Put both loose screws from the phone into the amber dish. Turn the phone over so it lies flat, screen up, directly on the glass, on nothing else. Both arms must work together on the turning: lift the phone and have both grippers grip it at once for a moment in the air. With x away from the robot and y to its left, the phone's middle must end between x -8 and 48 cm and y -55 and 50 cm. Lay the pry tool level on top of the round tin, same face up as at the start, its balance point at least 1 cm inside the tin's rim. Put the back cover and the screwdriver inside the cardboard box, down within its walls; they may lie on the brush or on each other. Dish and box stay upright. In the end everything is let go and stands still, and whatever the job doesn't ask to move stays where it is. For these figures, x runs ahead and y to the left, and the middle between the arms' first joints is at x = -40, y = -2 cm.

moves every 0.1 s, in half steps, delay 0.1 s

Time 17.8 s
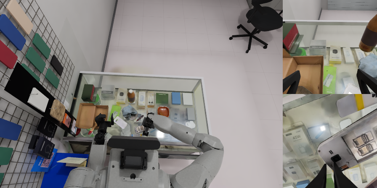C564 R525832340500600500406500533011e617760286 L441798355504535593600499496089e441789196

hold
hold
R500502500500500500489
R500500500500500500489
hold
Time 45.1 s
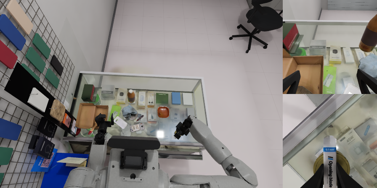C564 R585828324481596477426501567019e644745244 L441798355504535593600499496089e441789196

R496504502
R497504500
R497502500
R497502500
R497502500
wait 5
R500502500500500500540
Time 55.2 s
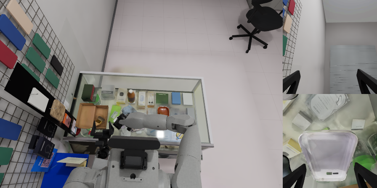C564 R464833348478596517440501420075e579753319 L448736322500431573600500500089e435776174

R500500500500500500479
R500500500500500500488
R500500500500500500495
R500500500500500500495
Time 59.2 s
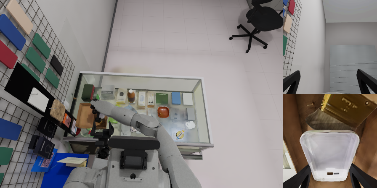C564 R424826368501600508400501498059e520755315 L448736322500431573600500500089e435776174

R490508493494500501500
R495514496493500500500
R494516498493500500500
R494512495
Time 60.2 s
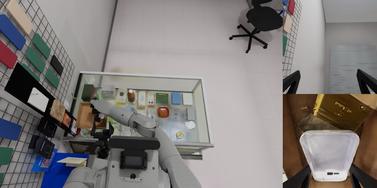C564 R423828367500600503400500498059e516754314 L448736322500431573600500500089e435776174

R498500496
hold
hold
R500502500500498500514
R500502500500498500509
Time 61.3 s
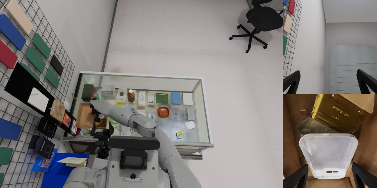C564 R422828367500600503400500497069e516754314 L448736322500431573600500500089e435776174

R499436502
R501432508
R506460512
R506486509
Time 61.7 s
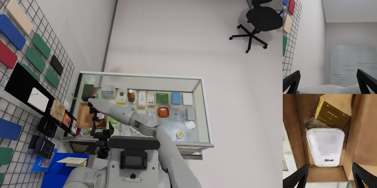C564 R421817366499600503400499496069e518753316 L448736322500431573600500500089e435776174

R505500504
R504502501
R504504501
R504502501
hold
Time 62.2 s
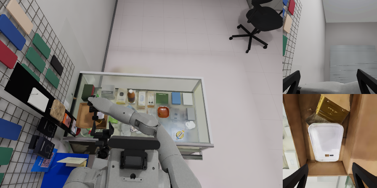C564 R421816366499600503400499496069e519752317 L448736322500431573600500500089e435776174

hold
hold
hold
hold
R529500494496508502465
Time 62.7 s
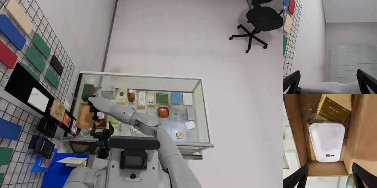C564 R422816367499600503400499496069e520752317 L448736322500431573600500500089e435776174

R558500485493516502465
R584504487492522504478
R563508499494514501500e568506515
R560508496494514501500e565498516
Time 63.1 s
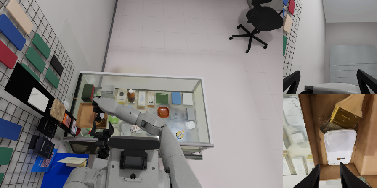C564 R433817363497600497400497508032e532756318 L448736322500431573600500500089e435776174

R564496494496516502500
R567484490494520505500
R551496498496512502500
R559508494496514499500e561498508
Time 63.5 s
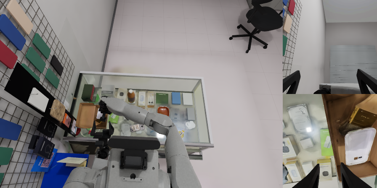C564 R442814362494600495402495518032e543757319 L448736322500431573600500500089e435776174

R565506486494516501500e574496507
R573494482492518504500
R554492505498514503500
R556500501496516502500
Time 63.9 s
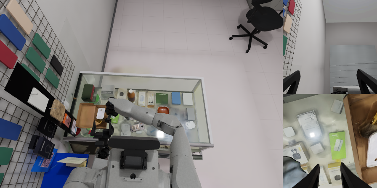C564 R453815358493599491404495528032e556758319 L448736322500431573600500500089e435776174

R564502487494518501500e567494497
R569500476490518503500e581492495
R555500496496512499500
R559496511497514500500
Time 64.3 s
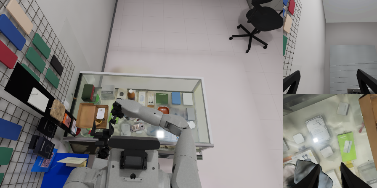C564 R464816354491599486408497538032e568758317 L448736322500431573600500500089e435776174

R562494503496518502500
R574496494494520505500
R557506497496514502500e558488493
R560512499494514501500e556484491
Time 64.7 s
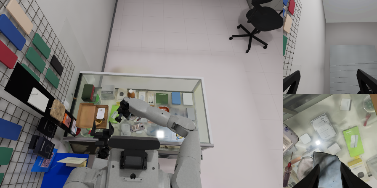C564 R475815355487598485413496549032e579758315 L448736322500431573600500500089e435776174

R564504504494516501500
R571492512495520504500
R555500510496514502500
R558510505494514501500
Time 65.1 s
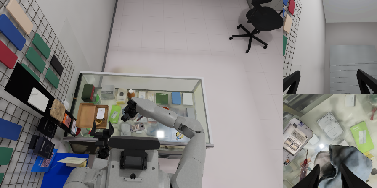C564 R487815356484597483419497558032e590756312 L448736322500431573600500500089e435776174

R562512500493518502500
R566508501493520502500
R557508507497514500500e545488483
R541516508497510500500e531490488
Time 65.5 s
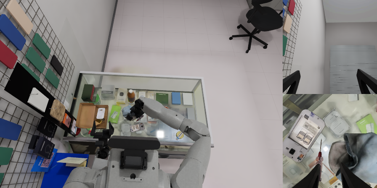C564 R498818356481596480426499567032e598756307 L448736322500431573600500500089e435776174

R531522505497508500500
R522518507499506502500
R521516505499506502500
R520518503
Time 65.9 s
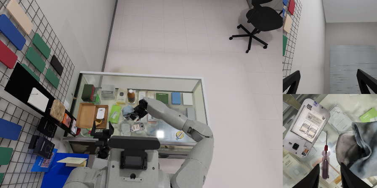C564 R503822356479596479429500571032e602755305 L448736322500431573600500500089e435776174

R518514506499504502500
R511510505
R509508504499504502500
R511508505
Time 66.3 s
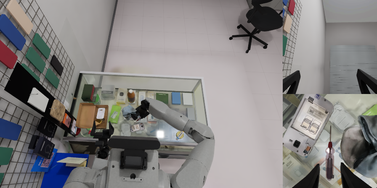C564 R506824357478595479431500572032e604756304 L448736322500431573600500500089e435776174

R512508504499504502500
R509504504
R505500504
hold
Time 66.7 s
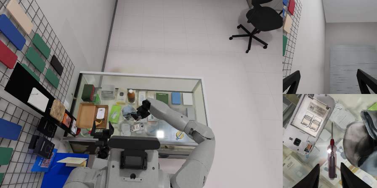C564 R508826357477595479432500574032e604756303 L448736322500431573600500500089e435776174

R498498503
hold
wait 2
R497514500502500497500
R497524500
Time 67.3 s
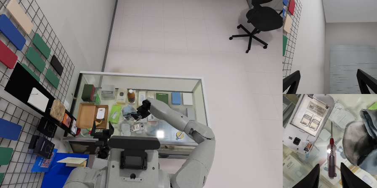C564 R508825357477595479433500574032e604756303 L448736322500431573600500500089e435776174

R498528499502500494500
R495526494
R494522495
R496514499
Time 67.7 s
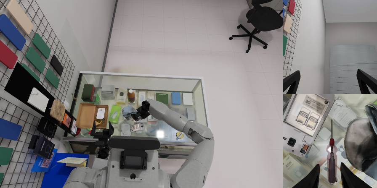C564 R507830357479596480433501574032e603758303 L448736322500431573600500500089e435776174

R500514500
R500516500
R500514497
R498512496
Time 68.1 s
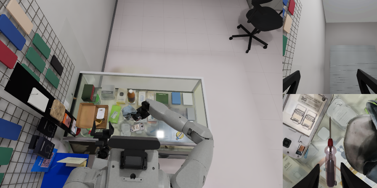C564 R508832358479596480433501574032e602758302 L448736322500431573600500500089e435776174

R498510496
R498508499
R498504499
hold
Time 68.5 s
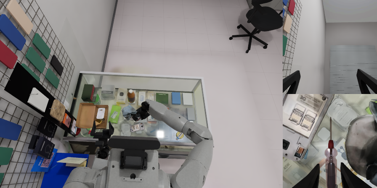C564 R507833358479596480433501574032e602759302 L448736322500431573600500500089e435776174

hold
hold
hold
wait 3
R500500500501500498478
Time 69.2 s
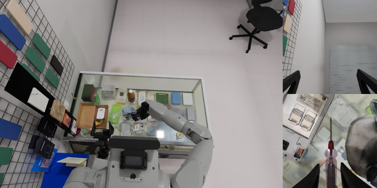C564 R507834357479596480433501574032e602759302 L448736322500431573600500500089e435776174

R500500500501500498478
R499500502503500500488
R498500503502500501494
R498500503502500501494
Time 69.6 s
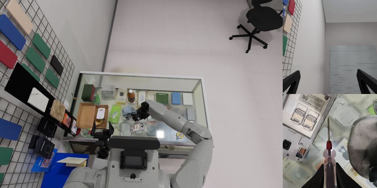C564 R508834357480596480433502574018e602759302 L448736322500431573600500500089e435776174

R499500502500500500494
R501474498500500500504
R501450496
R506430495
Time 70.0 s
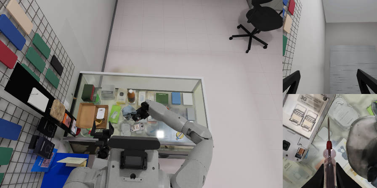C564 R507832357480596481433501574018e602758302 L448736322500431573600500500089e435776174

R511424498
R515450503
R512480501
R507496498
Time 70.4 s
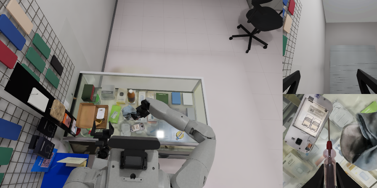C564 R507821357479596482432499574018e605755304 L448736322500431573600500500089e435776174

R506502492
R508500493
R505500496
hold
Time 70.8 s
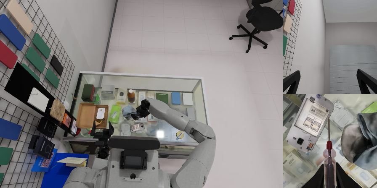C564 R507821357480596481432500573017e605755304 L448736322500431573600500500089e435776174

hold
hold
R473492493500498500500
R445482484500494503500
R427476481502490504500
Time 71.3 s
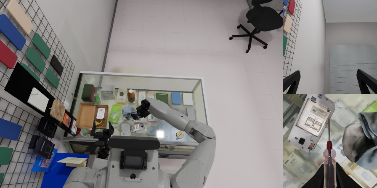C564 R506821356481596480433502574017e603755305 L448736322500431573600500500089e435776174

R413476483502486504500
R414476492500486503500
R418478500503488502500
R420486511503490502500
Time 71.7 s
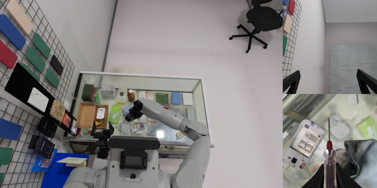C564 R490817352480595478426500568017e594757309 L448736322500431573600500500089e435776174

R422494515503488502500
R421496519500488503500
R419494520500488503500
R417496521502488504500
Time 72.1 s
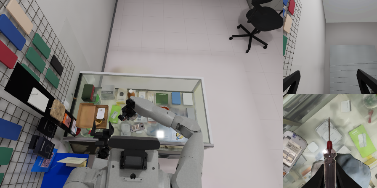C564 R478817355480595477423499564017e583757314 L448736322500431573600500500089e435776174

R419496520503488502500e426486533
R418496517503488502500e425484532
R417492521502490504500
R416488523502490504500
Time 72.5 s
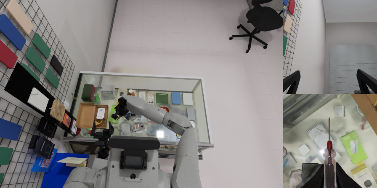C564 R464818358482595476418499558017e569756319 L448736322500431573600500500089e435776174

R417492519500488503500
R415492517500488503500
R417494516502488504500
R417494516502488504500
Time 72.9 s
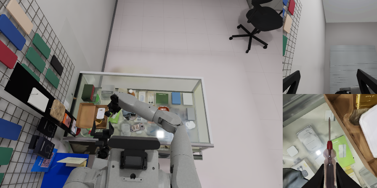C564 R448817362481595474414497551017e551754322 L448736322500431573600500500089e435776174

R417496516500488503500
R418494517500490503500
R415496515500490503500
R418500514502490504500
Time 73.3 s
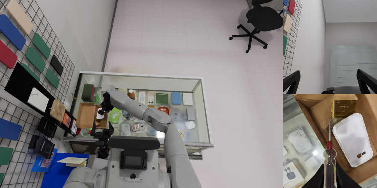C564 R436818366482595473411496546017e537751322 L448736322500431573600500500089e435776174

R425502512502490504500
R451498506500492503500
R472510504
R488522506
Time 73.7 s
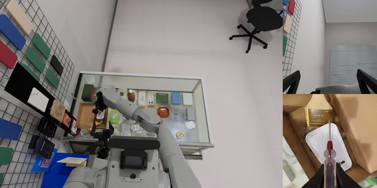C564 R425819367481594472409494541017e522748321 L448736322500431573600500500089e435776174

R497530508
R496524505500498500500
R494520501
R490514497
